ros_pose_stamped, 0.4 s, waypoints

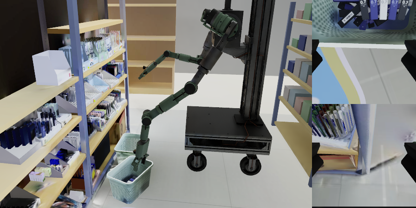R 734 -416 559, 75 3 -67, 3 -100 -1, 75. L 560 543 239, 16 -7 -98, -38 -93 0, 75. Base. Camera 264 1986 1194, 12 -93 -34, -99 -13 0
right_pose: {position: {x: 0.7342, y: -0.4159, z: 0.5589}, orientation: {x: -0.912, y: -0.012, z: -0.409, w: 0.008}}
right_gripper: {position: 0.0754}
left_pose: {position: {x: 0.5601, y: 0.5427, z: 0.2387}, orientation: {x: 0.978, y: -0.191, z: 0.087, w: 0.018}}
left_gripper: {position: 0.0754}
base: {forward: 0.0000, left: 0.0000, turn_left: 0.000}

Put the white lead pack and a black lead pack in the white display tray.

right_pose: {position: {x: 0.7343, y: -0.4159, z: 0.5590}, orientation: {x: -0.912, y: -0.012, z: -0.410, w: 0.009}}
left_pose: {position: {x: 0.5603, y: 0.5428, z: 0.2388}, orientation: {x: 0.977, y: -0.191, z: 0.088, w: 0.018}}
base: {forward: 0.0119, left: -0.0154, turn_left: 0.000}
